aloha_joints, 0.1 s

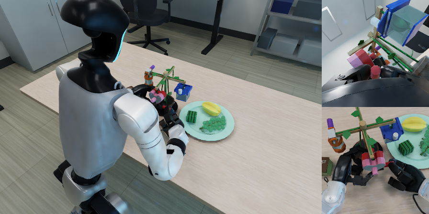R joints -22 -25 18 4 74 30 -11, 270 -17 99, 43 75 50, 71 6 -71, 12, tips -32 76 131, -33 94 124, -59 42 53. L joints -16 27 -23 -17 -23 21 22, 263 33 121, 17 -98 3, 98 17 -5, 38, tips 26 61 119, 27 107 122, 54 44 49. Camera -220 -413 694, 55 48 -68, 66 -75 0
[-0.281, 0.470, -0.403, -0.304, -0.402, 0.359, 0.388, 0.40, 0.026, 0.061, 0.119, 0.027, 0.107, 0.122, 0.054, 0.044, 0.049, -0.386, -0.437, 0.314, 0.069, 1.283, 0.519, -0.198, 0.13, -0.032, 0.076, 0.131, -0.033, 0.094, 0.124, -0.059, 0.042, 0.053]

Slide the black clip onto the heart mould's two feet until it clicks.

[-0.281, 0.470, -0.403, -0.304, -0.402, 0.359, 0.390, 0.00, 0.026, 0.060, 0.119, 0.028, 0.108, 0.122, 0.054, 0.044, 0.049, -0.385, -0.421, 0.323, 0.062, 1.273, 0.515, -0.214, 0.00, -0.032, 0.076, 0.131, -0.033, 0.095, 0.124, -0.059, 0.042, 0.053]
